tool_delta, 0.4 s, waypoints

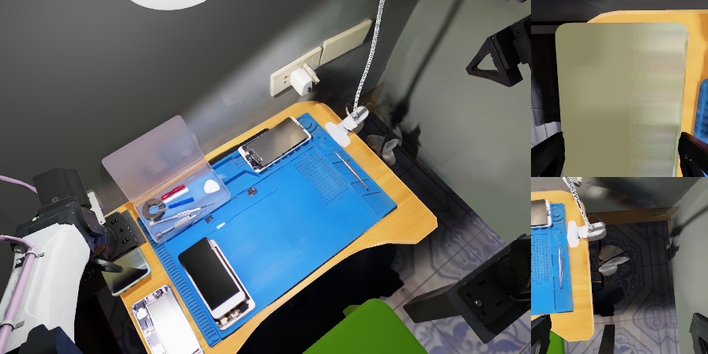R 336 401 385, -24 88 41, 85 -2 53, 90. L -283 677 175, -12 98 17, 82 0 57, 74. Camera 707, 0 90 43, 100 0 0

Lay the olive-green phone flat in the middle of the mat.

R500500500 L469519428496506517489
